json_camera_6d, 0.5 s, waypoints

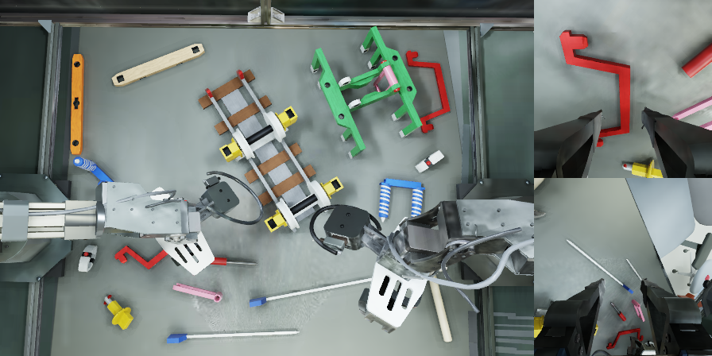R 154 175 616, -21 55 81, -49 65 -58, 42. L -173 116 777, -20 26 94, 62 78 -9, 32. Camera 845, 1 -13 -99
{"right": {"position": [0.154, 0.175, 0.616], "rotation": [0.843, 0.521, -0.132, -0.493, 0.652, -0.576], "gripper": 0.042}, "left": {"position": [-0.173, 0.116, 0.777], "rotation": [0.759, -0.567, 0.319, 0.619, 0.781, -0.086], "gripper": 0.032}}

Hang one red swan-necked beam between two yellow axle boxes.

{"right": {"position": [0.143, 0.179, 0.614], "rotation": [0.838, 0.528, -0.138, -0.501, 0.641, -0.581], "gripper": 0.044}, "left": {"position": [-0.173, 0.116, 0.777], "rotation": [0.759, -0.568, 0.319, 0.620, 0.780, -0.087], "gripper": 0.032}}
